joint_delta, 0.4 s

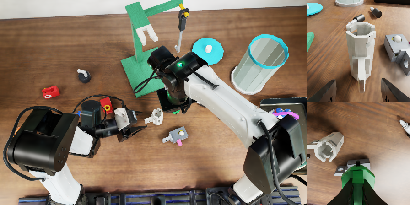R joints 35 99 83 -72 2 21, 273 -63 154, 5 0 -100, 26 -97 1, 10. L joints -13 107 18 53 55 33, 261 47 54, 28 -90 -34, -96 -29 -1, 49. Camera -1 5 890, 36 0 -93, -4 -100 -1

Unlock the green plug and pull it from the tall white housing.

R411420319583489397490 L560417495343553581501
